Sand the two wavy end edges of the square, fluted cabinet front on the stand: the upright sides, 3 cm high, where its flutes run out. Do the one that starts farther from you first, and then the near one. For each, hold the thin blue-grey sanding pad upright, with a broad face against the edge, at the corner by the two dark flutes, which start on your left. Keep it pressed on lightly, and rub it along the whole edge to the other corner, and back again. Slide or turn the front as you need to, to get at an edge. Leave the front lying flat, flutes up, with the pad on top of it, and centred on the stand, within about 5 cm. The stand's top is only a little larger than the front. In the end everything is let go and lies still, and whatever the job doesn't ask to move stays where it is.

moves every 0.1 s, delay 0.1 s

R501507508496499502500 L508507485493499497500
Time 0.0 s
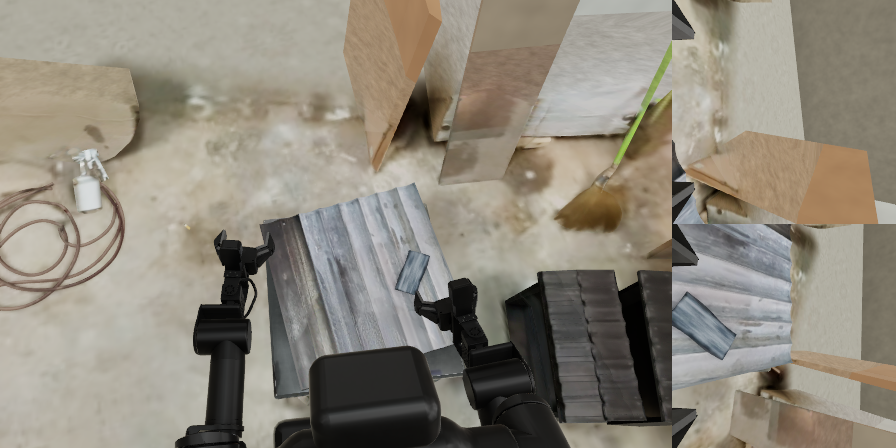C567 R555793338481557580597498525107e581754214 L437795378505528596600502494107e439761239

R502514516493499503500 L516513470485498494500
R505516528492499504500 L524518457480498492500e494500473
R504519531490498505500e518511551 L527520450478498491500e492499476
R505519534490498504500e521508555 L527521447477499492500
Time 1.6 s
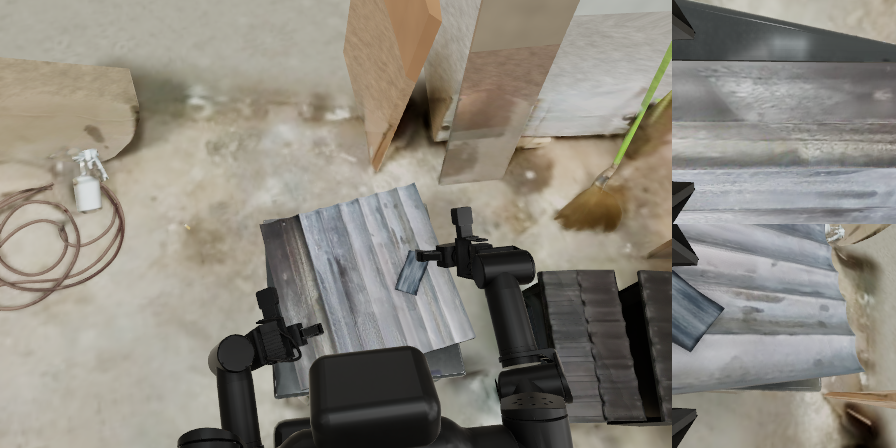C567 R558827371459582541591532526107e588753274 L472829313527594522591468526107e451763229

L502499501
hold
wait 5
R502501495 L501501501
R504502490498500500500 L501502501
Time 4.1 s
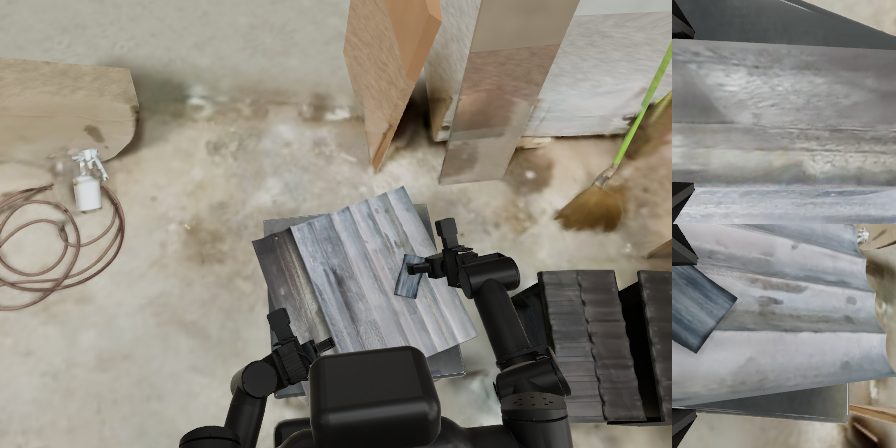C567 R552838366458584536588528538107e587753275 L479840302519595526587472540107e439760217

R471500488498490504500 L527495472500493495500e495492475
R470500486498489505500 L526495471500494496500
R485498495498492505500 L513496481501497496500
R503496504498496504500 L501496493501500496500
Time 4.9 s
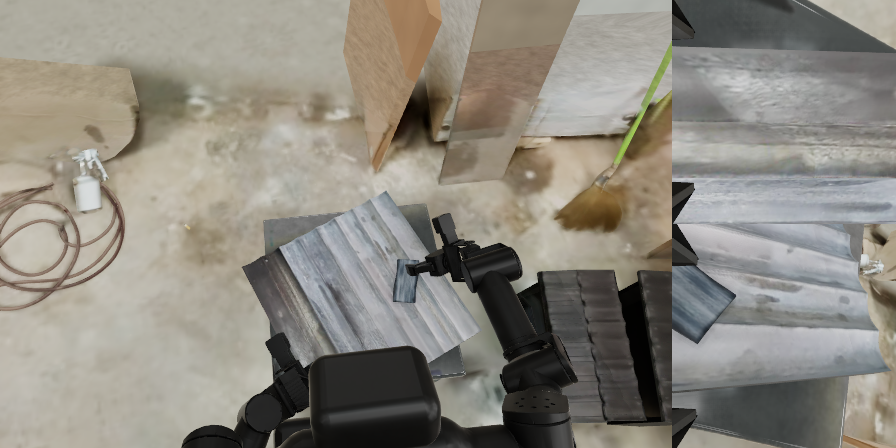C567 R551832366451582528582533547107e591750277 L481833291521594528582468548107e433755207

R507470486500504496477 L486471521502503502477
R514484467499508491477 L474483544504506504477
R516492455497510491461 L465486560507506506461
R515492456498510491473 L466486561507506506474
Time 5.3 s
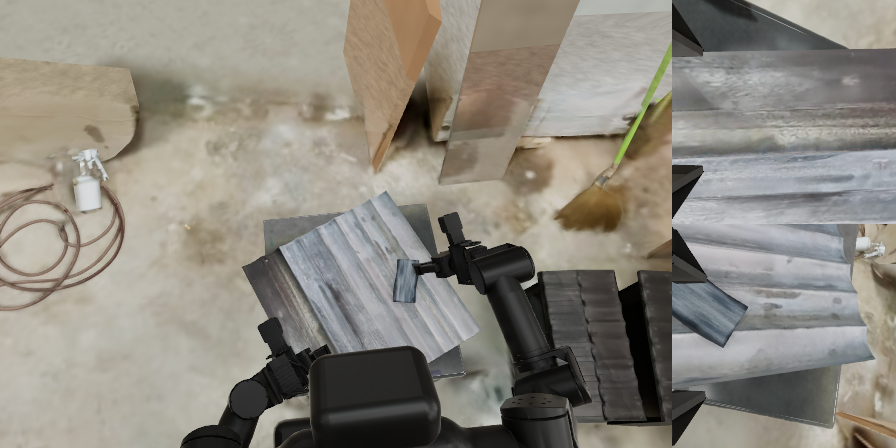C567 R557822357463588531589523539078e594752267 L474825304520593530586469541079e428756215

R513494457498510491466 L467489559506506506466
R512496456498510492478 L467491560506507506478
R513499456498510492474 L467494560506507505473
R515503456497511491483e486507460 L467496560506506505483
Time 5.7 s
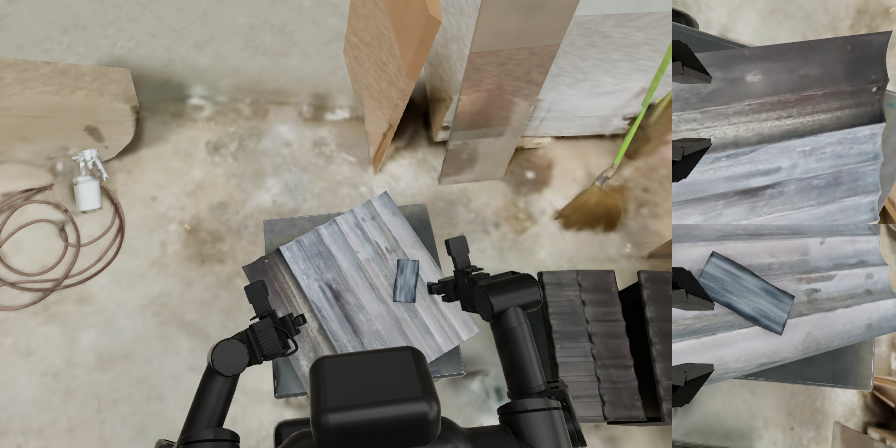C567 R564820340481592534596510525040e590757250 L462822326517592535591472530042e422756234

R515507456497511491481e486505461 L467501559505506506481
R516509456498510491488 L468503559505507506488
R515511454497510491485 L467504559506507506484
R515512454497511491490 L467504559506506506489
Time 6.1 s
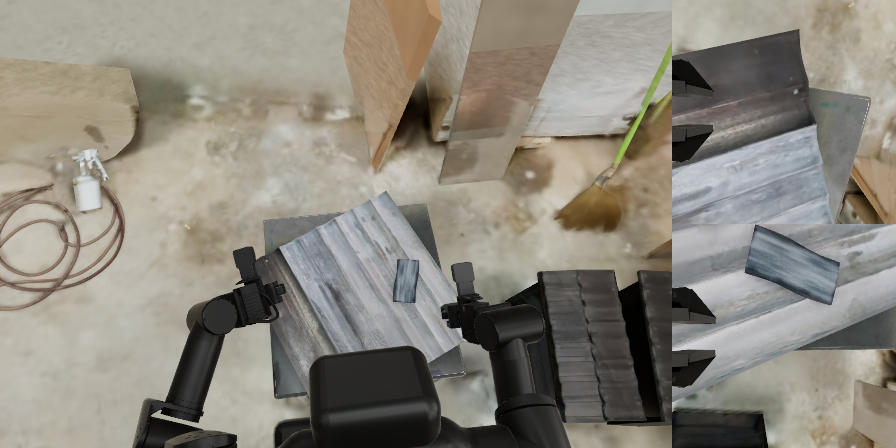C567 R571823324500594533599496510019e584759235 L450825349514591540596477519021e418751254

R515512455497511491488 L468504558505506506487
R514512454497510491492e489492461 L468503558505507506492
R512509462498508492489e497491469 L475501549504505504489
R510508468497507494493 L481500539503504503493
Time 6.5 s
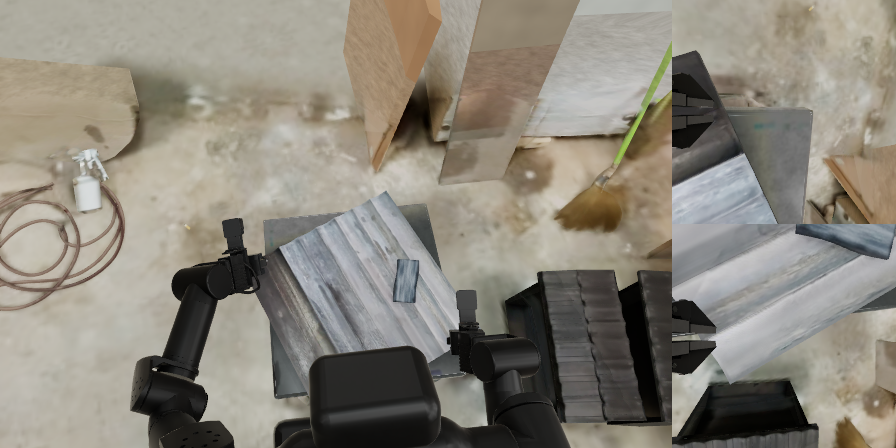C567 R578827308518594529598482496001e578757222 L437828370511589545598483509002e419744271

R504504483498504498500 L491499521502502502500
R500501493e502498495 L497497507
R501499499
R503501498
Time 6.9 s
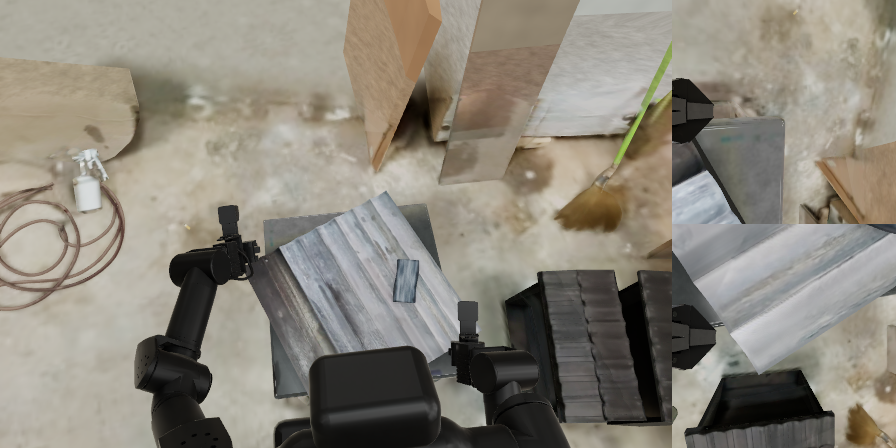C567 R578827304520594528598481493000e578756217 L435827375510588546599485507000e421741277

R502501498
R501500498
R501500498
R501501498
R500501498
R500500498
R501500498
R500501498
R500500498
R500500498
R500501498
R501500498
R501500498
R500501498
R500501498
R500500498
R500500498
R500500498
R500500498
R500500498
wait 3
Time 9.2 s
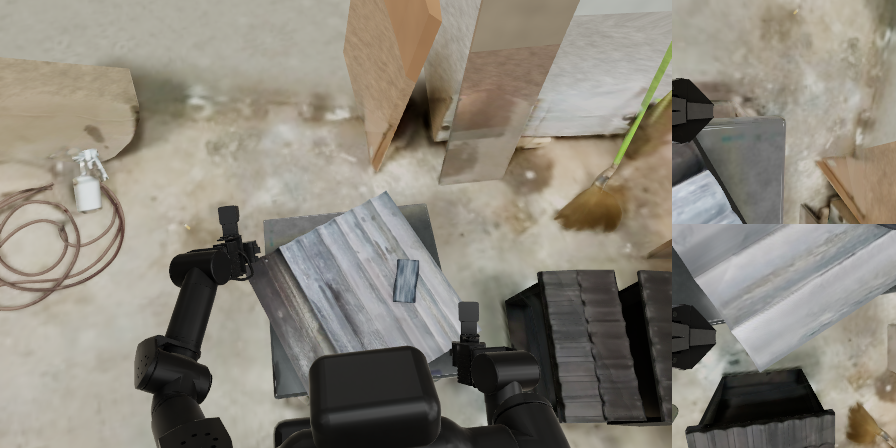C567 R579828304521594527598480493000e578756217 L435827375510588546599485507000e421741278

hold
R495501496499499501500 L500501505500500502500
R489502492497497501500 L500502509501499505500
R491514494498498501500 L503512509502499503500
R495525499e519497503 L505523504
R500527498e524497505 L502525499
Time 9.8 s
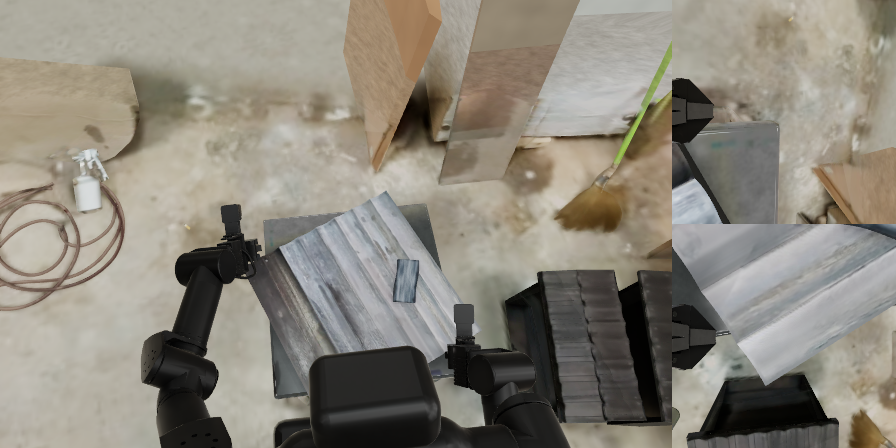C567 R575832303518595526598482495000e579756217 L434833377506588547599489508000e425740280

R502523498 L503519500
R497513504 L506510498
R495505509 L508504493
R494499513e508502514 L510506490
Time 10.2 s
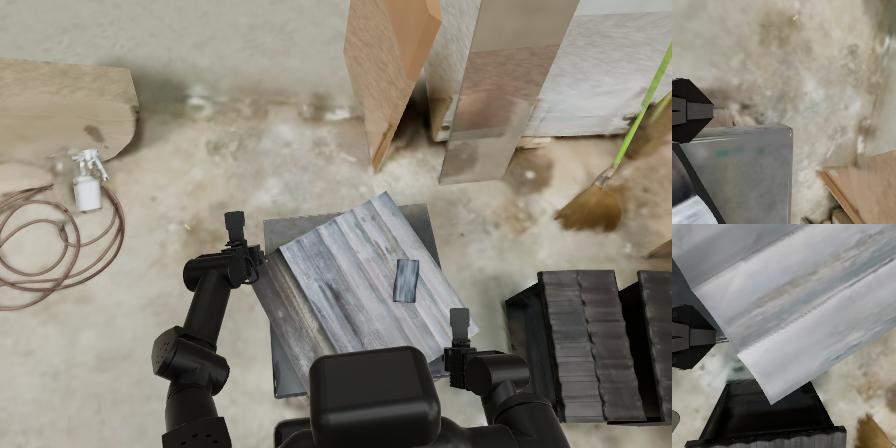C567 R575838303519595525598482495000e584755220 L436838376506588547599489508000e428741281

R493497513e510502515 L508511487
R497496519503499500500 L503509482497500499500
R500496526505500500500 L499508476493500498500
R503495535508501500500 L496508466492501493500
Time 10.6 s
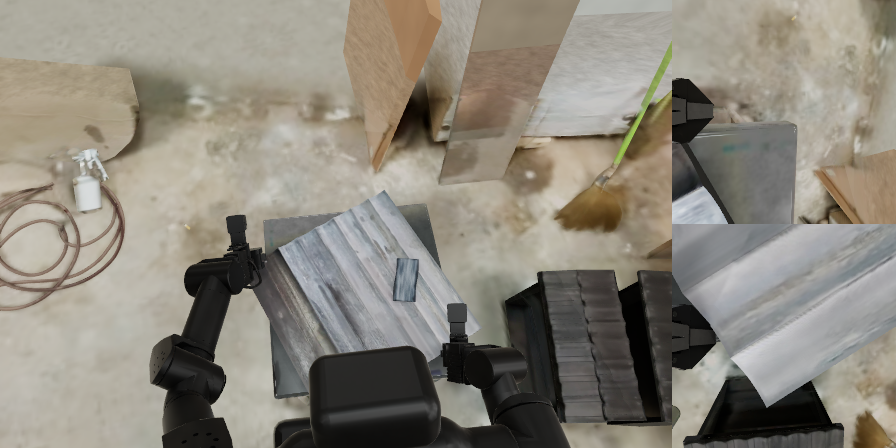C567 R576839306522594525598479495000e587756225 L435838373506588547599489509000e425743276

R504495541509502499500e509502520 L494506461493502489500
R503495547510501500500e510503525 L491507454492501490500
R501496550510500501500 L491507451491501492500
R500496551509499503500 L495507449491501493500
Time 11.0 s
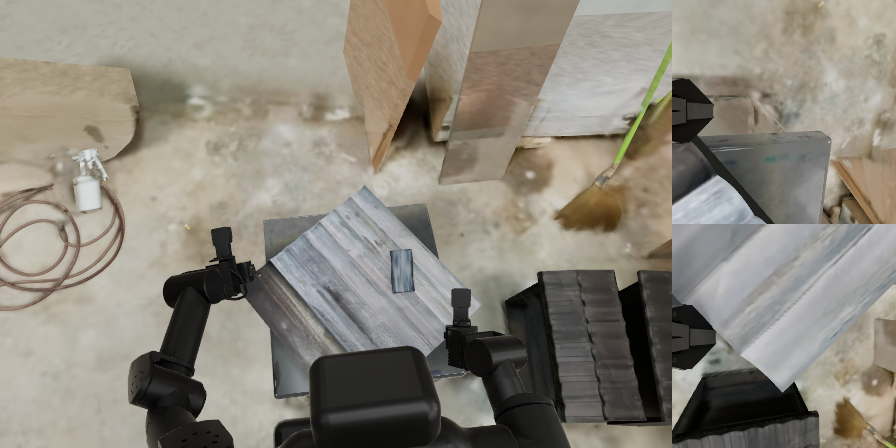C567 R580838322525590535597477490000e590757233 L431838359518590539597476510000e416744267

R498496552507498504500 L497506449490500494500
R496496552506498505500 L502505448495500495500
R494496553505498506500 L505504449502500495500
R492496553504497507500 L508505446504500498500
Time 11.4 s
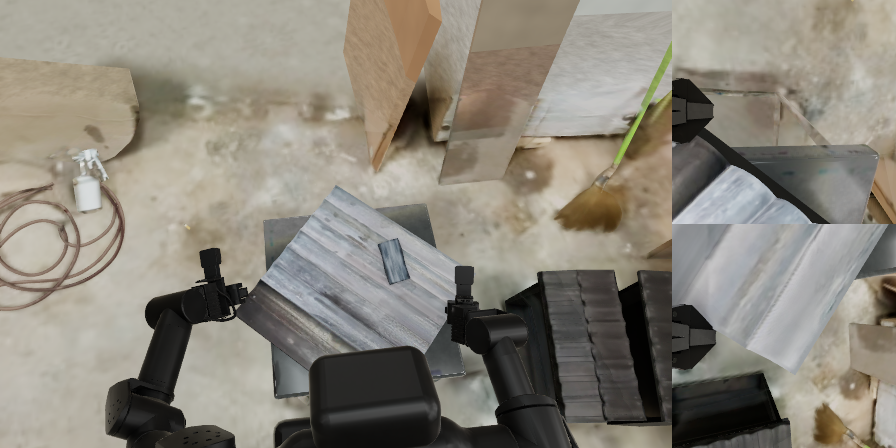C567 R581839340519589541598484490000e590758245 L429837342523590537595470512000e408745252

R491495553503497507500 L511506443503499502500
R489495552503497506500 L518506443502500504500
R487495551503497505500 L522506444501501504500
R484495549502496505500 L525505446501501504500
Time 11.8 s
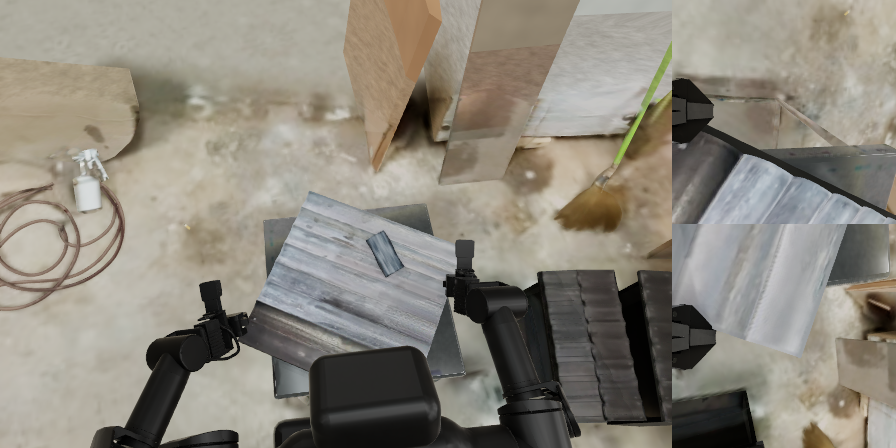C567 R578839358511590543599491493000e589756262 L432837324515589543597477513000e403744232

R481495548502496506500 L527504447501501505500
R478495547502496507500 L531504449500502505500
R475495545502496506500 L533503451499503505500
R473495544502496506500 L537502453499504506500e513502470
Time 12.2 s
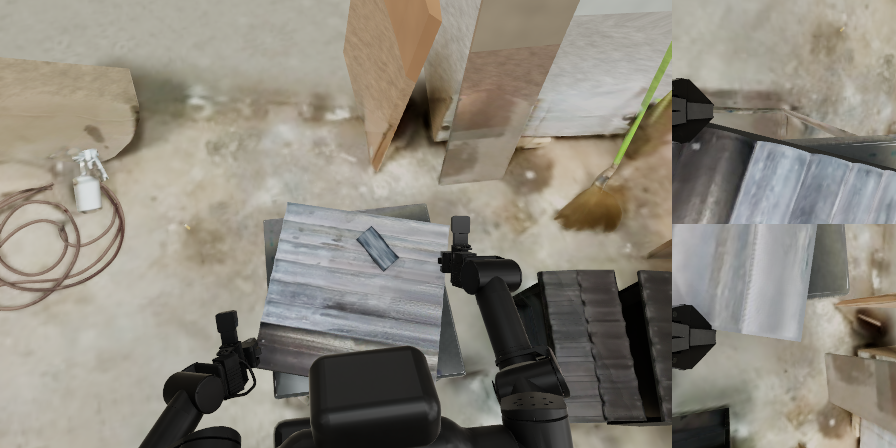C567 R574840374503590544600498497000e585751278 L439838306505589546599489511000e404743218

R471495542501495506500 L539502456499504506500e516504472
R474494535504496506500 L538502463499503503500
R477492530508496506500 L534502470499503502500
R492496515506497504500 L516501485
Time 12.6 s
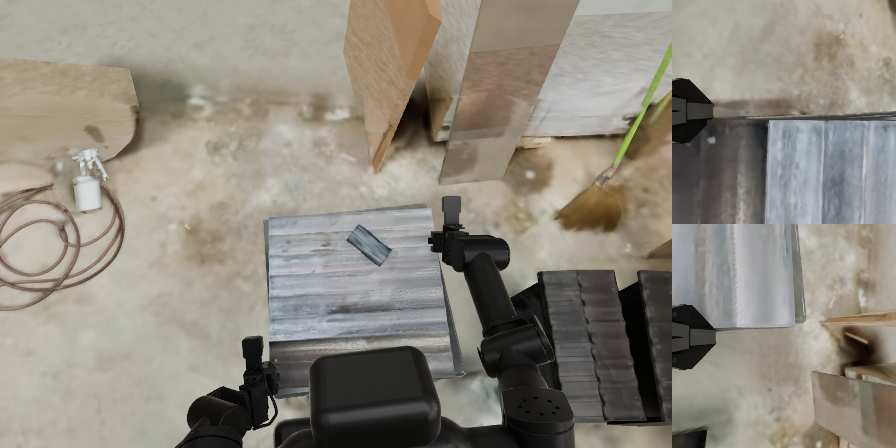C567 R566839388495587549600505502000e579746290 L449838293496589546600500507000e407743210

R505498505 L503501494
R509490503 L497492497
R512483502 L494484498
R510467502 L494468500
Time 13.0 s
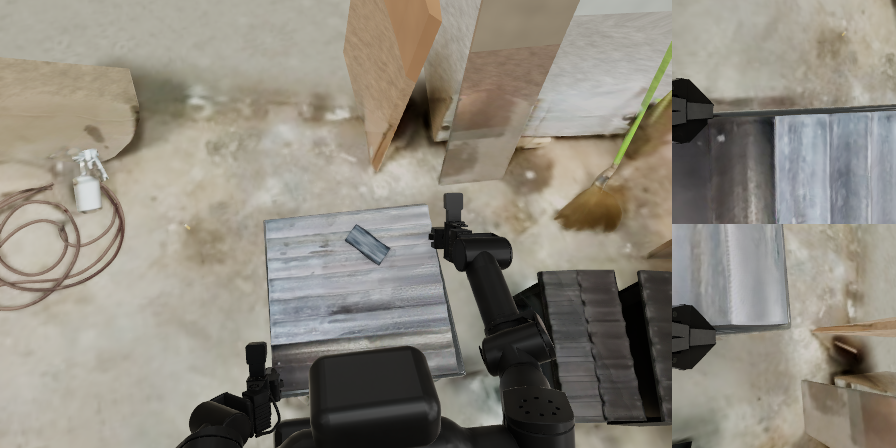C567 R568835390492586550600507504000e582745289 L449835291499589545600497506000e405741208

R505455500 L497455500
R503469503e516498494 L500470501
R503490503e509497500 L500491500
R504501499
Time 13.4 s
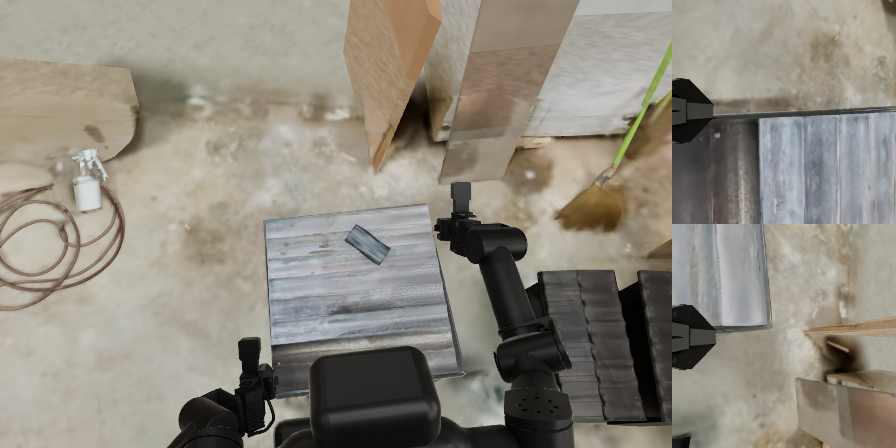C567 R569824389492586550600507504000e587746287 L448824291499589545600498506000e401737208

R501499501
R502498501
R501499501
R502499501
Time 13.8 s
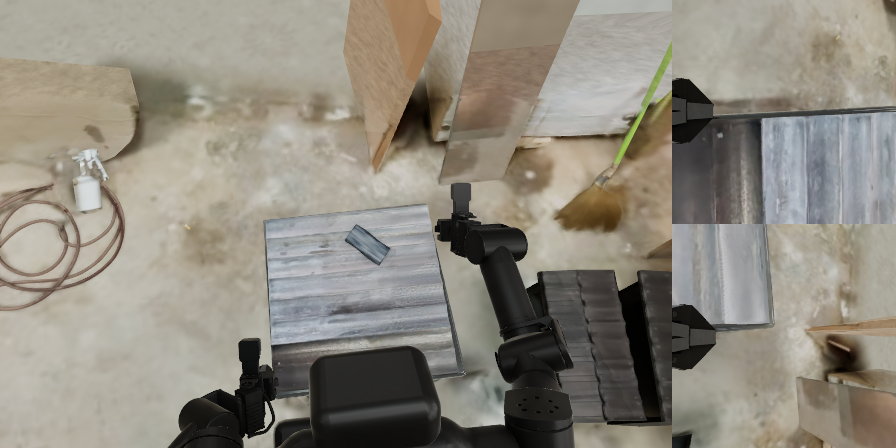C567 R569823389492586551600507504000e588745287 L448824291499589545600498506000e401737207

R502500501
R502500501
R502500501
R502499501
R501499501
R502499501
R502499501
R501499501
R501499501
R502499501
R502499501
R501499501
R501499501
R502499501
R502499501
R501499501
R502499501
R502499501
R487492496499493498529
R473485491499486497529
R460481489500479498540
R455481486499475497540
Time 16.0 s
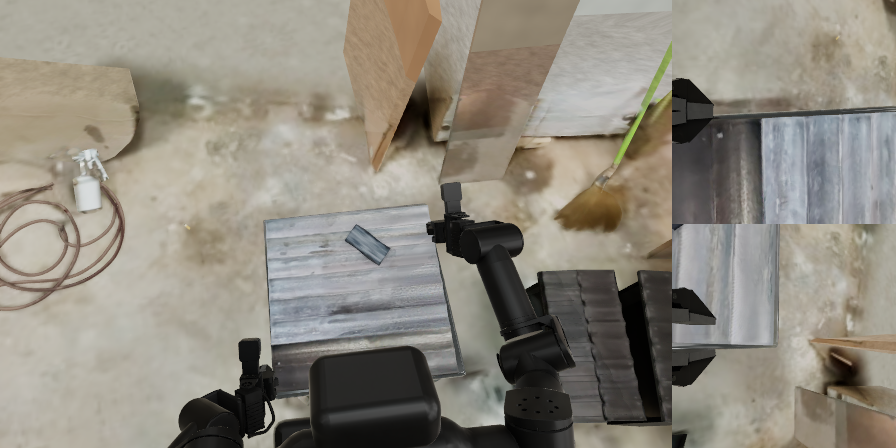C567 R558819385484587547597506522033e588745287 L448824291499589545600498506000e401737207

R452489484499473495540
R450495485499473496527
R450502483498472496522
R450503484499472495514
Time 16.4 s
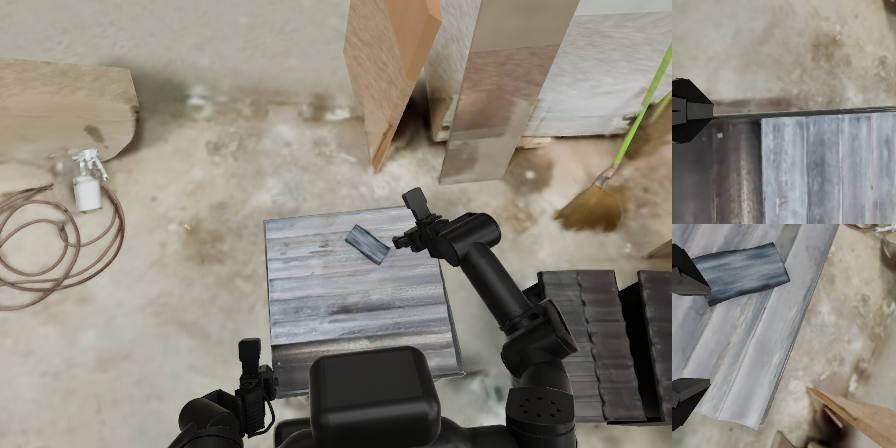C567 R537817377472589535582503558077e588742291 L448824291499589545600498506000e401737207

R460503488500478496513
R467502491500483497507
R485501497500491498500
R496499501501497499500
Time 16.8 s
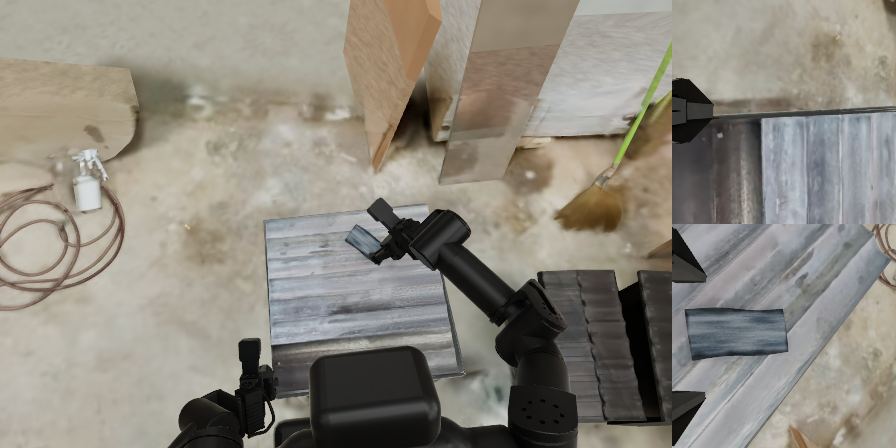C567 R523819372467590527565501576089e585739296 L448824291499589545600498506000e401737207

R503499503
R502500502
R502500502
R502500502
R502500501
R502500501
R502500501
R502500501
R502500501
R502500501
hold
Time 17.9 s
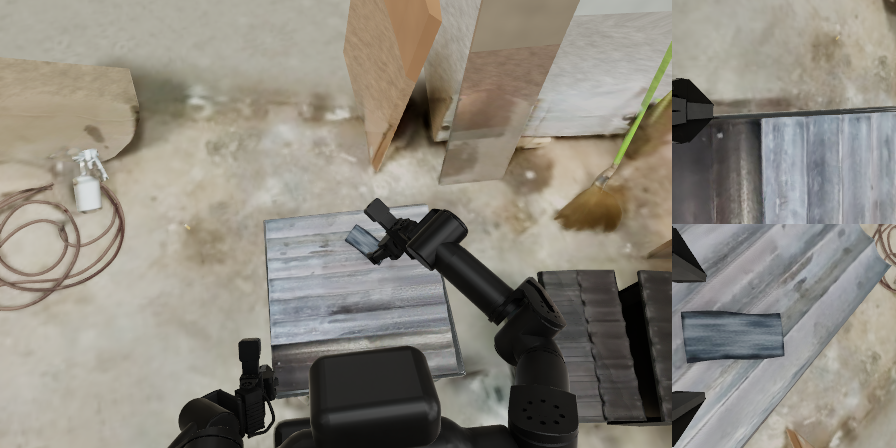C567 R524819373468591527565500576089e584738296 L448824291499589545600498506000e401737207

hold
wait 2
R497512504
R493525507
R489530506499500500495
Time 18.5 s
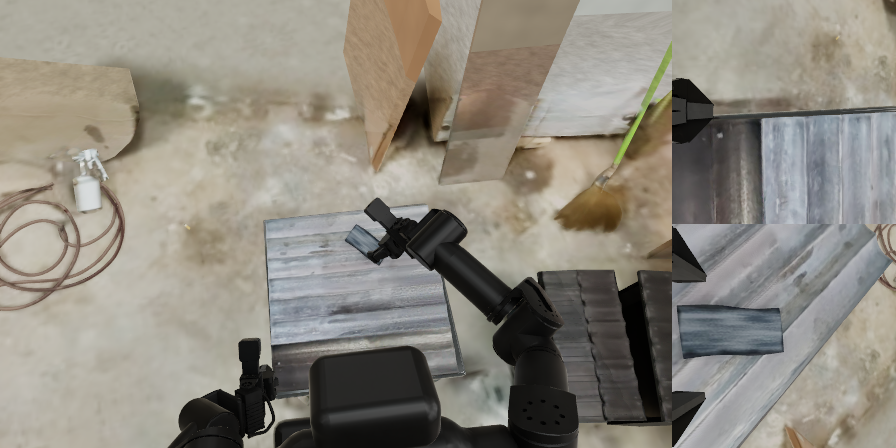C567 R523823375468590528565499576089e581739297 L448824291499589545600498506000e401737207

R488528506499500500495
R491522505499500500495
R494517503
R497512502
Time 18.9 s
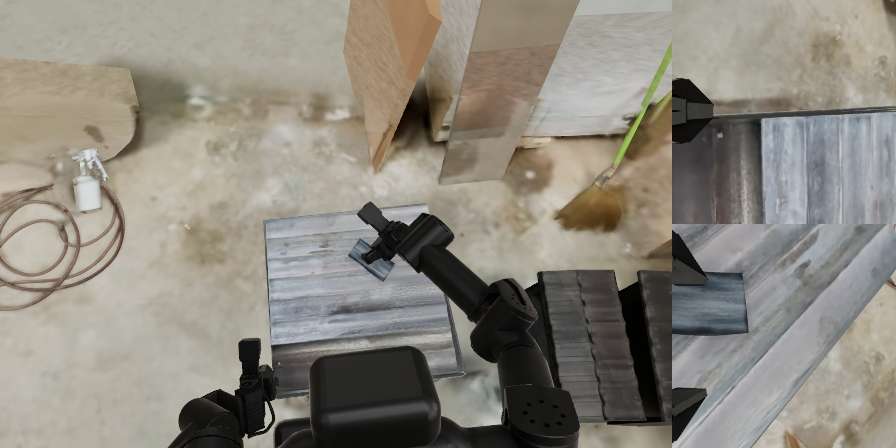C567 R520833377467590527565500576084e572739299 L448824291499589545600498506000e401737207

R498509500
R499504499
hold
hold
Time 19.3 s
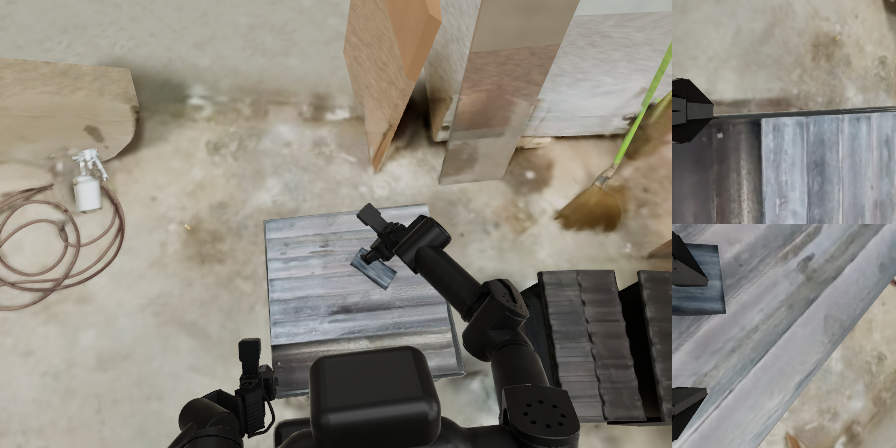C567 R520835377468591527565500576084e570739299 L448824291499589545600498506000e401737207

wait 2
R499493495
R499486492
R502487476500499500500
R503490461
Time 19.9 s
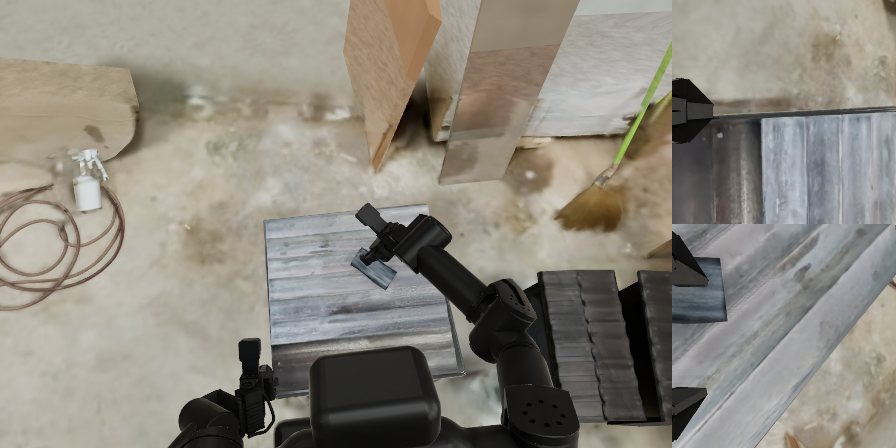C567 R519830373468591528564499577084e575741296 L448824291499589545600498506000e401737207

R503502459499498501500
R502510466
R502513480
R501513492
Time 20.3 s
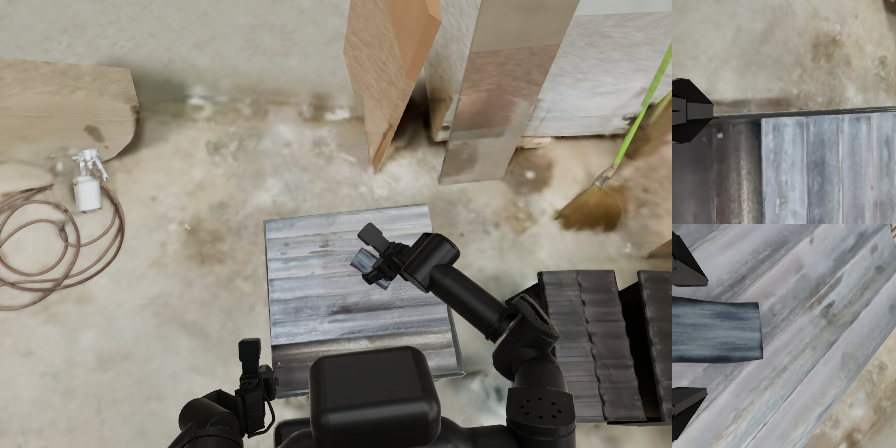C567 R520832360467591526563500578084e584744290 L448824291499589545600498506000e401737207

R501511499
R500510498
R499506498
R500503498
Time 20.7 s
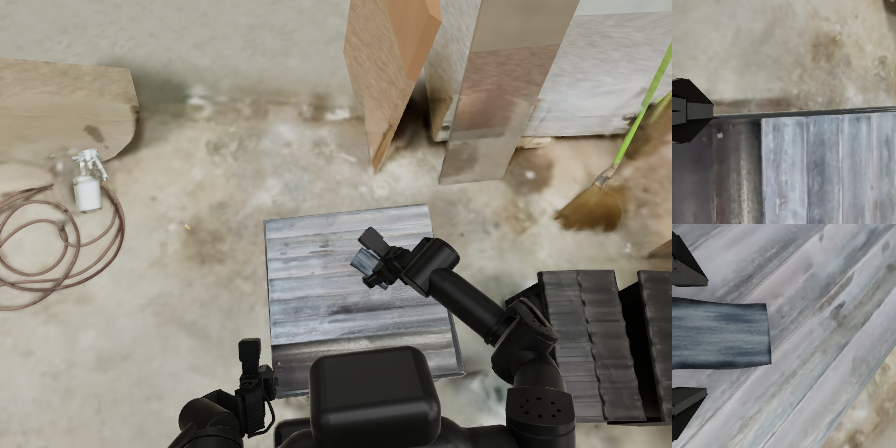C567 R521835361467591527563500578084e584745289 L448824291499589545600498506000e401737207

R499502498
R499502498
R499502498
R500502499
R500502499
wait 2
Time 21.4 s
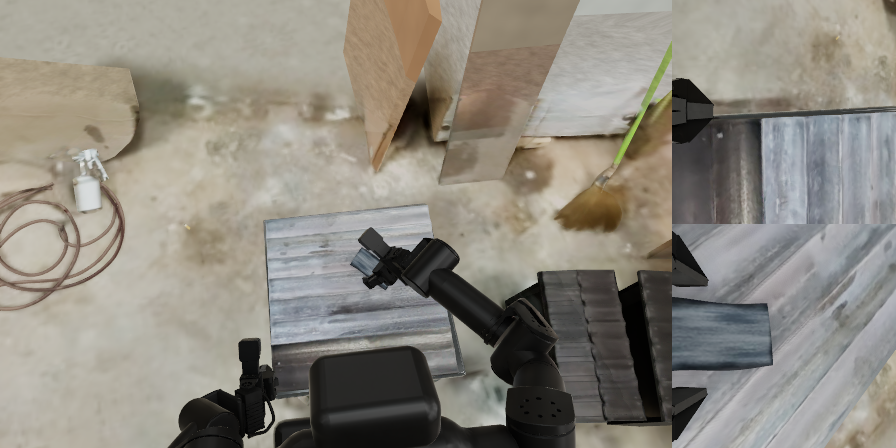C567 R521835360467591527563500578084e583745289 L448824291499589545600498506000e401737207

hold
R500500499500500500494 L500500500500500500504
R500500499500500500494
R500500500500500500488
R500500500500500500488
R500500500500500499488
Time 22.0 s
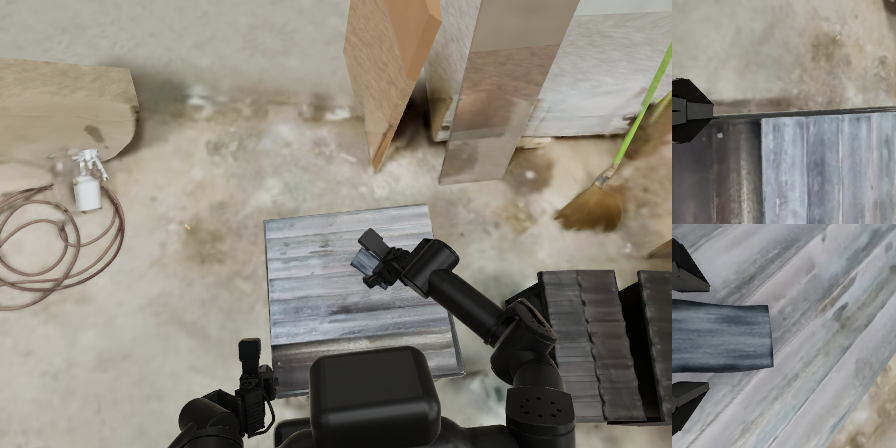C567 R521835360467591526563500578071e583745289 L448824291499589545600498506000e401737207

R500500500500500499488
R500499501501500500488
R501499502501500500488
R501499501500500500488
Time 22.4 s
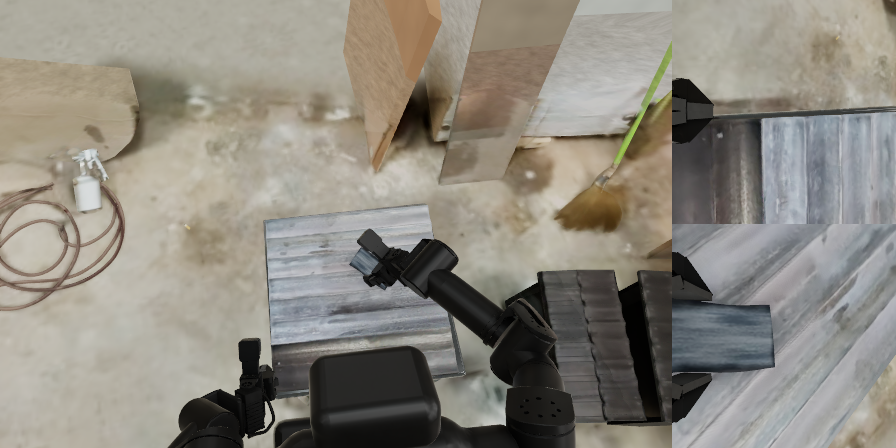C567 R520835360467591527563500578063e583745289 L448824291499589545600498506000e401737207

R501499501500500500494
R501500501500500500494
R500477499502498500494 L506486512500507494514
R499454498503496500504 L512472523500514487508
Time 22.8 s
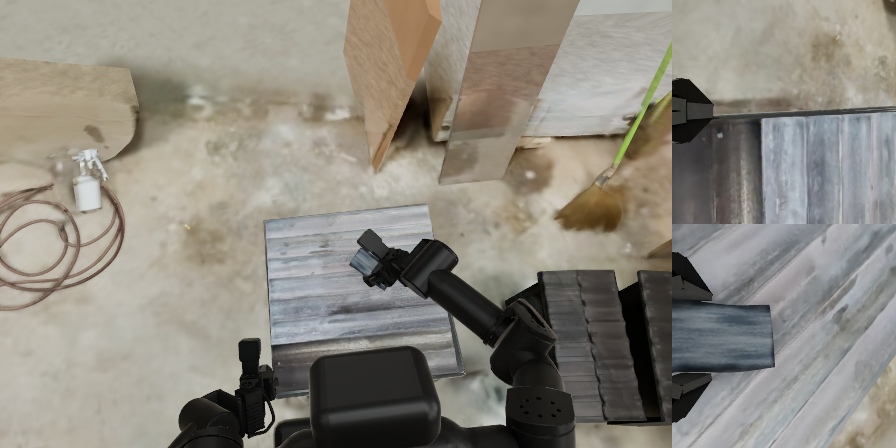C567 R520833359467591526562500579063e586745288 L451823291505590543600493502003e399735210

R491456496511487502500 L509462534502516486509
R486470491518479502500 L508463534502515487505
R485483480518476501500 L509463534502515487510
R484486477518475501500 L509463534502516487508
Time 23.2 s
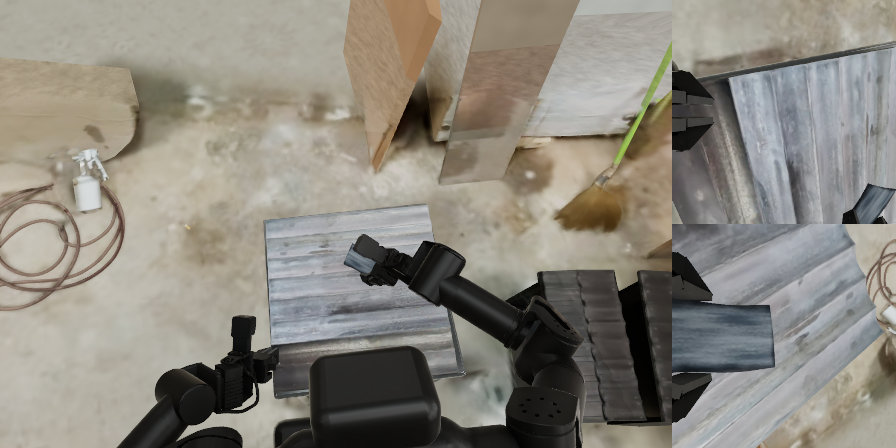C567 R514818356456583536540483590063e597741286 L457808302536585539593470479014e391730220

R484485479519475501500 L508463534502515487511
R485484479519475501500 L509462535502515486508
R485482481519475501500 L510463534502515486511
R485483482519475501500 L509463535502515486508
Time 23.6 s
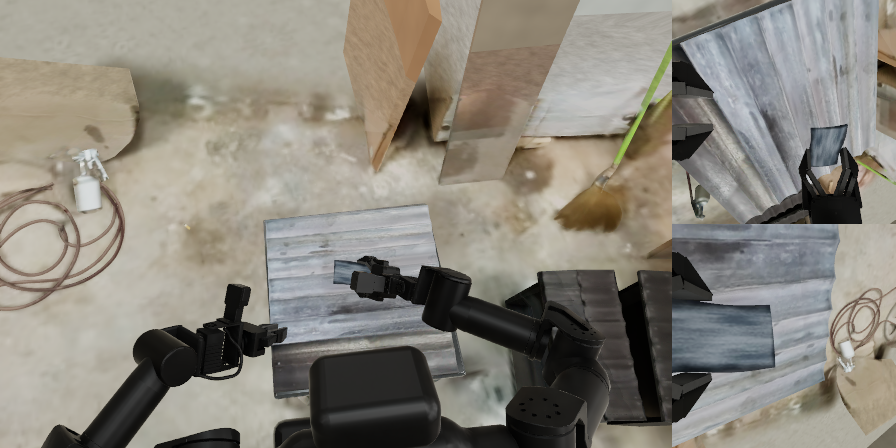C567 R507811348440570539506456590063e605738284 L461794313561574528577452459026e389728233

R484483483519476501500 L512464534502514486511
R485483483519476501500e508494500 L514465534502514487508
R485482484519476502500e505494501 L522481527501510490507
R486484484518476501500 L528497522502505494500
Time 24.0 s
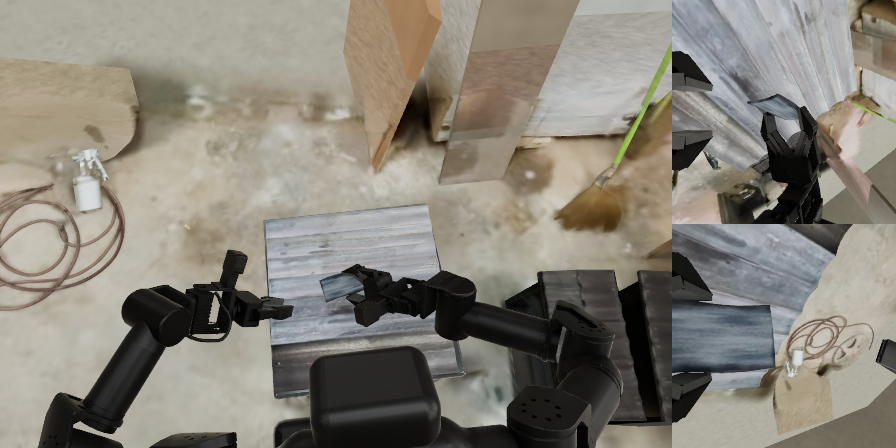C567 R499803339425558532478432570063e609734285 L467783325577561516558440445036e391730246

R490487489515481501500 L529508511500503497500
R492488494512486501500 L525511506
R497495498507493500500 L514507503
R500497502 L506501501
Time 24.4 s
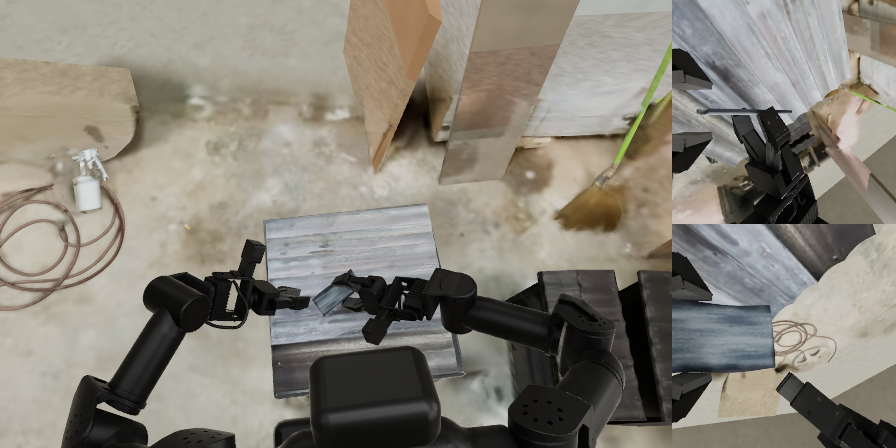C567 R495799335418552524465422552063e609733286 L476787327579559513555438444038e396735252

R501499502 L501499502
R500498502 L501499502
R500498502
R501499502
R501499502
R500498502
R501498502
R501499502
R501499502
R500498502
R500498502
R501499502
R501499502
R500498502
R501498502
R501498502
R501499502
R500499502
R500498502
R501498502
R501499502
R500498502
R500498502
R501498502 L510510500501501498500
R501498502 L519519501501501497500
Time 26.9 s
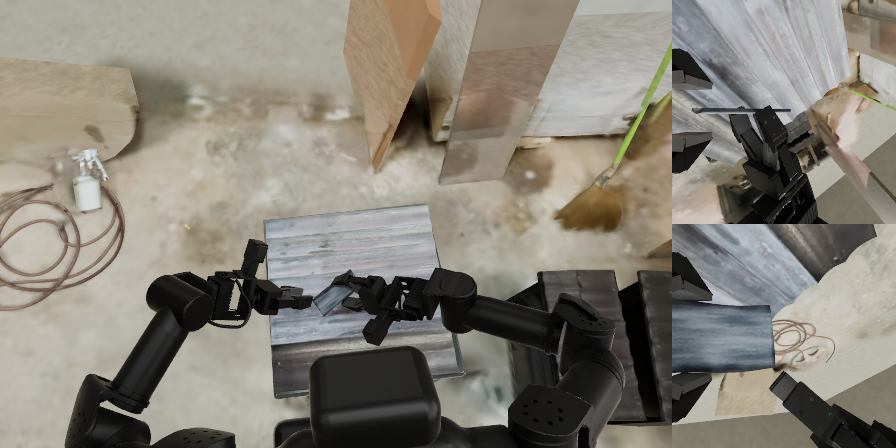C567 R495799335418552524465422551063e609732287 L477788329580559514555439443038e398737253

R500498502 L525520499500501498492
R500498502 L525518500499501499492
R501498502 L519512501499500499486
R501498502 L513507502500500500489
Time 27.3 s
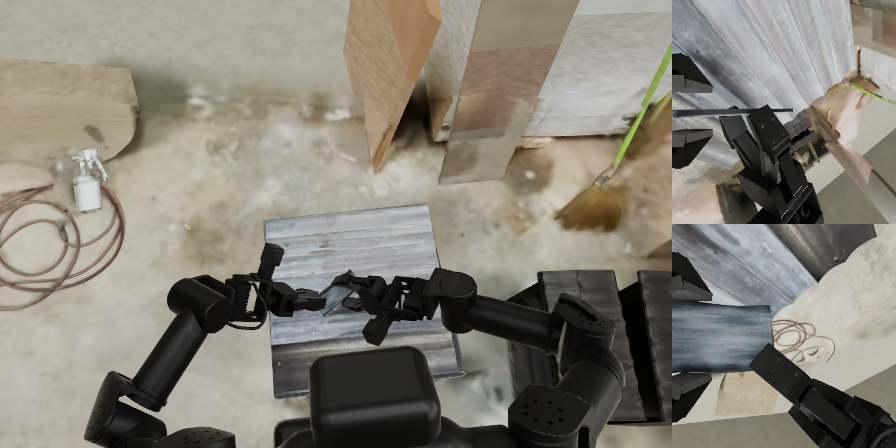C567 R495799335418552524465422551063e609732287 L486795329581557513553437443029e403741254

R500498502 L505503502501500500472
R500498502 L502500501500500500476
R500498502 L500500500500500500488
R500498502
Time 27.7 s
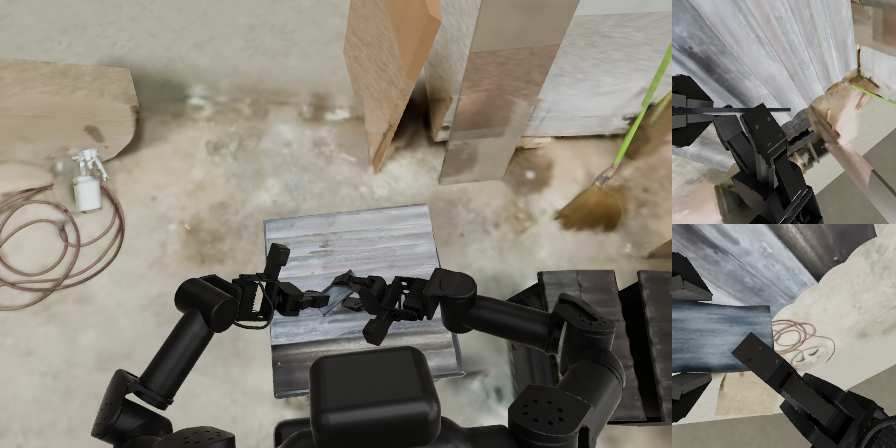C567 R495799335418552524465422551063e609732287 L488796329581558513553438442005e405742255

R501498502
R500499502
R500499502
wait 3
R501499501500500500523
R501499501500500500523
R500500500500500500516
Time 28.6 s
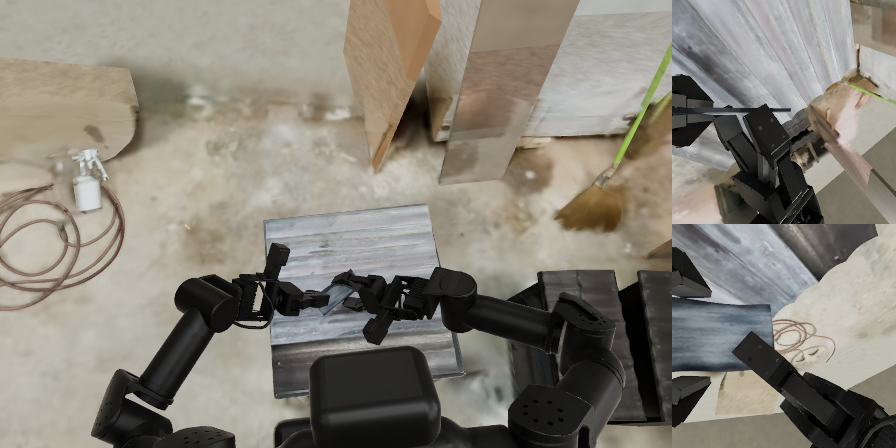C567 R495799335418552524465421551081e609732287 L488796329581557513553438442005e405742255

hold
hold
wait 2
R517490495
R533480490
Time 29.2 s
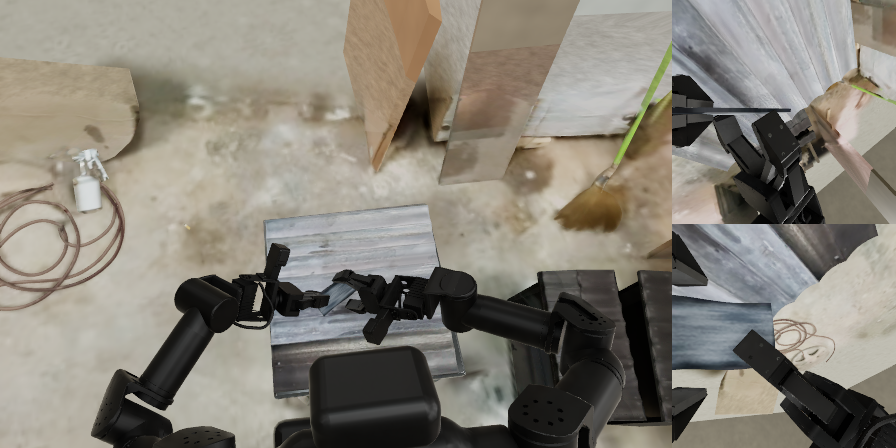C567 R497797334418552523465421551084e612730285 L488796329581557513553438442005e403742252

R539478490499501500500 L485507481504490506496
R534479490498501500500 L471514461507480513496
R527482494492504500494 L464522442506478515496
R523485498487508500494 L467522438505479514496
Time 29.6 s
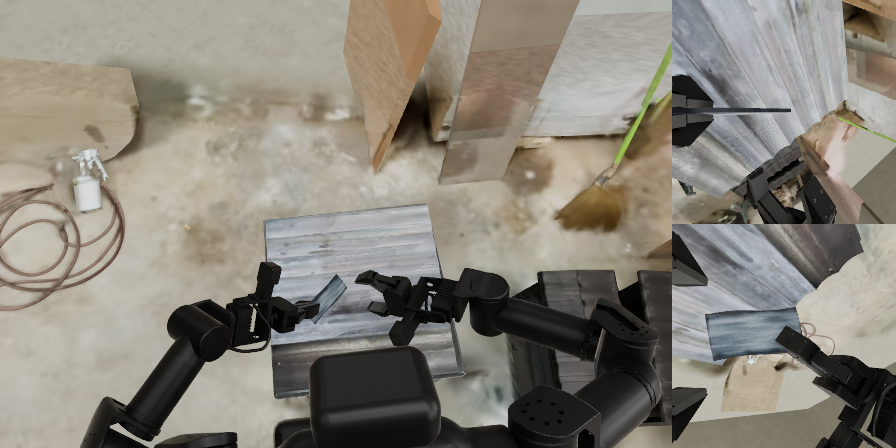C567 R511789331418553523467425557083e622722280 L478799320565566538574454452005e398739235

R520486500485509501488 L467523437505479514496
R520487500483509501488 L467523437505478514496
R520488501483510500488 L469523436504478514496
R519487502484510500488 L470523436504478513496
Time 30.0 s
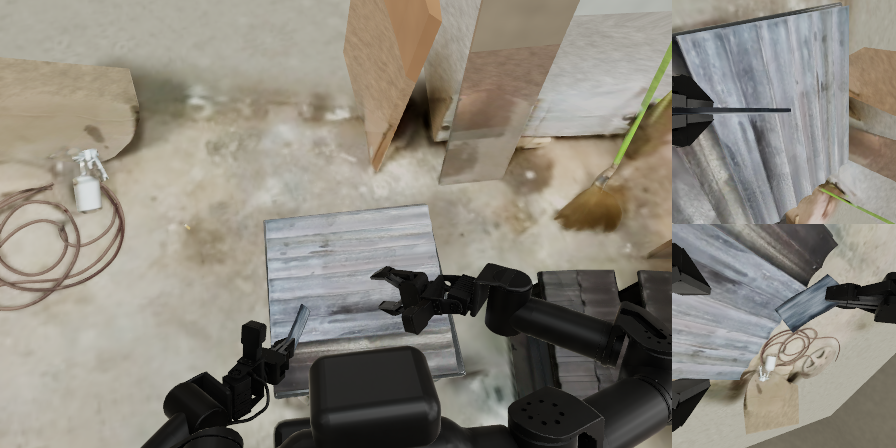C567 R519784331421558521477441578068e627716277 L463806299532571563595478476005e396729207

R519486502483509500488 L472527439504479512496
R519485503483509501488 L473533440504479512496e537496447
R515487503488508501488 L478530453503483509496e537502458
R512490502491506500488 L484526463501486506496
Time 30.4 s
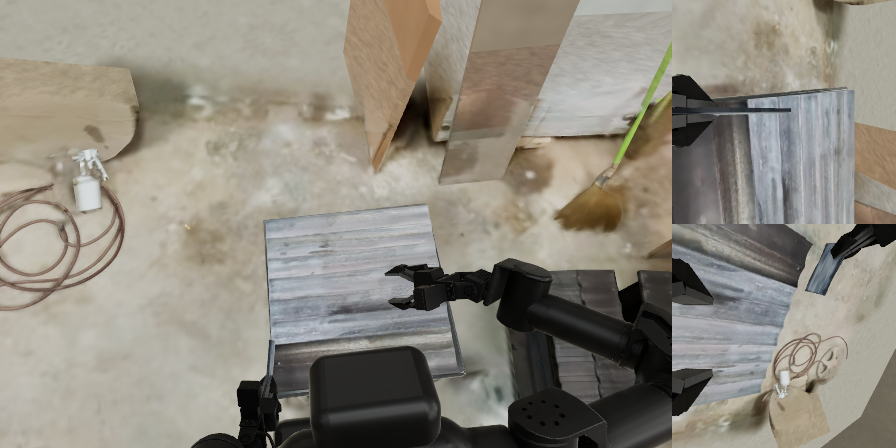C567 R527779332423562517489461592052e631711274 L451816279500568574600497503005e405726189

R506494500495502500488 L491513483501493504496
R502497501499500500490 L499506493
R500499500500500500494
hold
